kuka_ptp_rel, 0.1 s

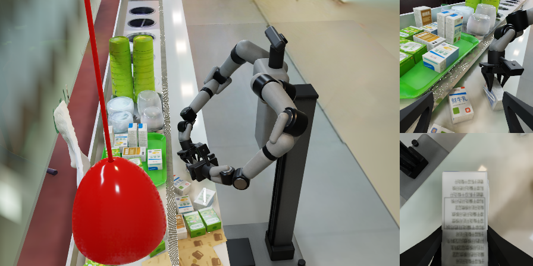R joints -26 37 -57 -100 -22 0 -71, 324 -2 50, -32 38 -87, 76 64 0, 37. L joints -31 94 -71 -110 62 -41 -45, 342 228 251, 44 -87 -22, -88 -47 11, 73. Camera 464 1584 1324, -8 -82 -56, -99 10 0

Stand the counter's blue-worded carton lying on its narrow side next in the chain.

R: PTP_REL {A1 -1.65, A2 2.36, A3 -1.50, A4 -4.62, A5 -0.25, A6 2.11, A7 -0.12}
R: GRIP(0.0)
L: GRIP(73.5)
